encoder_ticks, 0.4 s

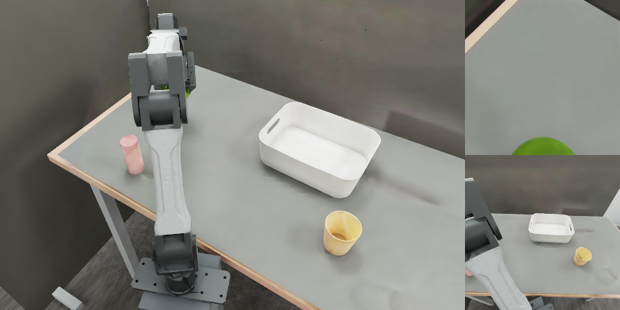R joints 16 124 108 -36 0 0, 513 148 100, 59 17 -79, 27 -96 0, 63. Camera -315 -168 721, 69 13 -71, 18 -98 0
2232,3457,3277,1634,2050,2050,63

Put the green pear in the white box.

2204,3392,3279,1604,2050,2046,22
